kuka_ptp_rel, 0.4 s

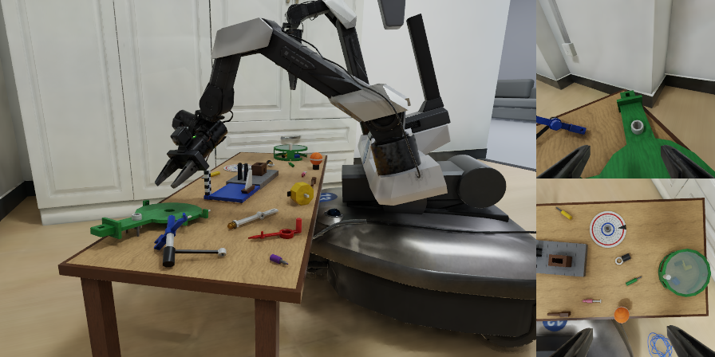R joints 16 88 -90 73 -6 15, 272 -281 612, 1 1 -100, 1 -100 -1, 63. L joints -14 131 -78 0 58 -60, 455 372 400, 34 76 -56, 88 -47 -9, 60. Camera 76 1048 600, 21 -95 -25, -98 -21 0

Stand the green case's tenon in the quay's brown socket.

R: GRIP(62.9)
L: PTP_REL {A1 0.64, A2 6.67, A3 -8.82, A4 3.03, A5 4.03, A6 -4.66}
